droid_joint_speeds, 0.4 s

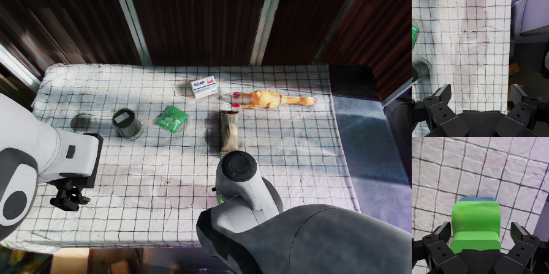R joints 12 4 15 -156 -2 160 58, 359 -67 73, 0 0 -100, -96 -27 0, 85. L joints 0 -41 1 -153 1 113 44, 336 260 326, 3 0 -100, -100 -3 -3, 85. Camera 208 -19 858, 42 4 -91, 5 -100 -2

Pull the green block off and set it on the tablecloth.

[0.00, 0.02, 0.00, 0.00, -0.02, 0.02, 0.02, 0.00, -0.02, 0.02, 0.00, -0.02, -0.04, 0.04, -0.01, 0.00]
